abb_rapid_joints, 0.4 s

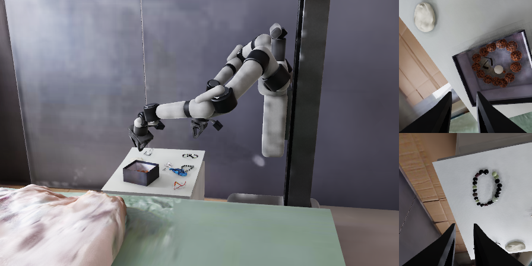R joints -55 59 -81 -125 -59 -9 -62, 351 -98 98, 27 0 -96, 15 99 4, 19. L joints -48 46 -45 -78 -24 -28 -56, 546 198 145, 22 -34 -91, -71 58 -39, 25. Camera 35 1853 833, 14 -93 -34, -99 -15 0
T_ROB_R: MoveAbsJ [-54.5,58.7,-80.8,-124.7,-59.3,-9.0,-61.6], vmax, fine, tool0;
T_ROB_R: g_MoveTo 18.8;
T_ROB_L: MoveAbsJ [-47.5,45.8,-45.2,-77.6,-23.7,-28.1,-56.4], vmax, fine, tool0;
T_ROB_L: g_MoveTo 25.5;

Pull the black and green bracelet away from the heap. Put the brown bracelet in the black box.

Stop;
